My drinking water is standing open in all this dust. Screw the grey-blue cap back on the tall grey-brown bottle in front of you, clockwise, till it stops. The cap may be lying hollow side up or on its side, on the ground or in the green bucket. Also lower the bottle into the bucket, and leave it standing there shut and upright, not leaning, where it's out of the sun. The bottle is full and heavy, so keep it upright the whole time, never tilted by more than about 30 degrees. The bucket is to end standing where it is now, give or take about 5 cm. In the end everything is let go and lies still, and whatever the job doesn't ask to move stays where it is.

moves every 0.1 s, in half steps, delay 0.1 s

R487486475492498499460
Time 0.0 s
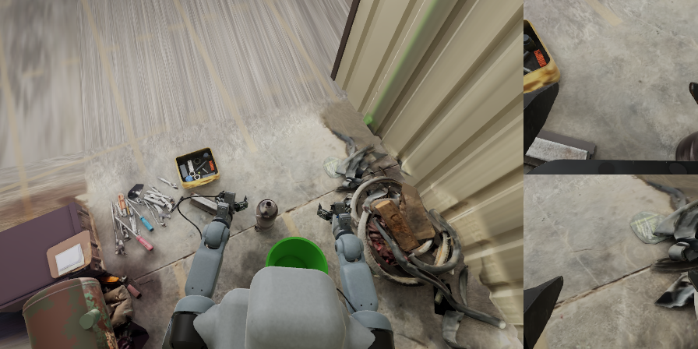C565 R583841377497560580600498505102e597792227 L475841387517559579598501478102e441795239

R473472448484496498460
R456446424480494498464
R447438409475490494483
R437434390469486491494e703360582
R430430376465484491500e656366595
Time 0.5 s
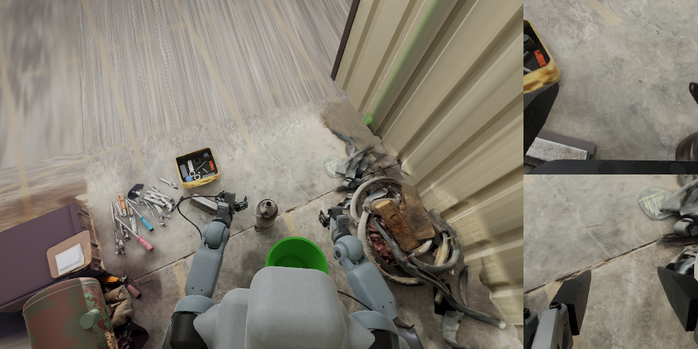C565 R576833363496572569600499507058e620780231 L475841387517559579598501478102e441795239

R431428372465484491500e606386592
R434426380469486493500e563418584
R433442390473486495500
R433458392473488495500
R431492390472488497500e483512554
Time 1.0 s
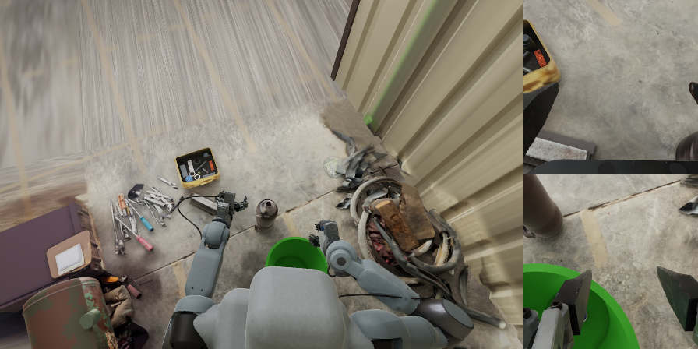C565 R561820332495590543598497517057e640760250 L475841387517559579598501478102e441795239

R433516394474488499500e489498567
R441548395474490497500
R444564399476490496500
R461588428480494498500e484504544
R480604460488496497500e487506527
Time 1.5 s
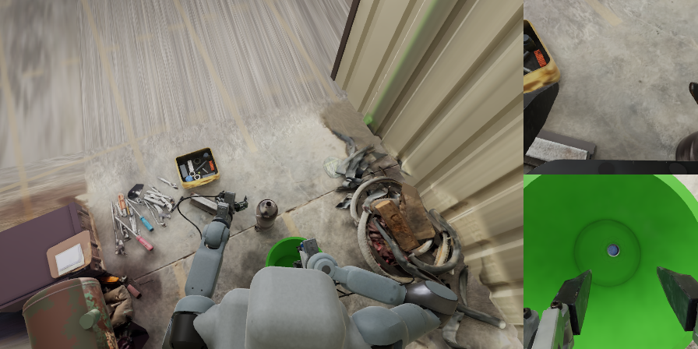C565 R545829306494598521597500526057e636762263 L475841387517559579598501478102e441795239

R499616492494498497500
R502618502
R511620507
R509620505e482514518
R509622505e478516524
